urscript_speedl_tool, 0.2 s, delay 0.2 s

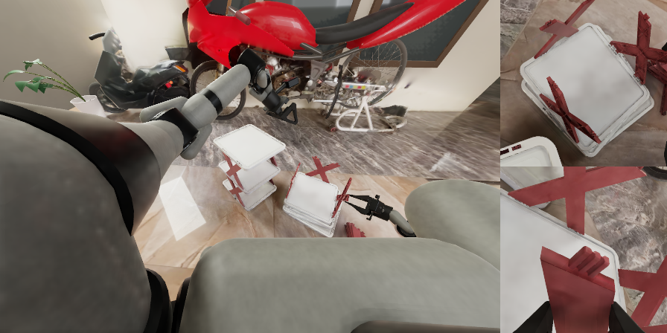R 427 556 348, -70 27 66, 41 -60 69, 29. L 148 283 538, 70 71 4, 34 -28 -90, 89. Base. Camera 751, 0 71 70, 100 0 0

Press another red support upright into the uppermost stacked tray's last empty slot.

speedl(in_tool([0.012, 0.002, 0.003, 0.01, 0.06, -0.02]), a=5) # right
rq_move(255) # right
speedl(in_tool([0.000, 0.000, 0.000, 0.00, 0.00, 0.00]), a=5) # left
rq_move(3) # left
set_base([0.000, 0.000, 0.00])
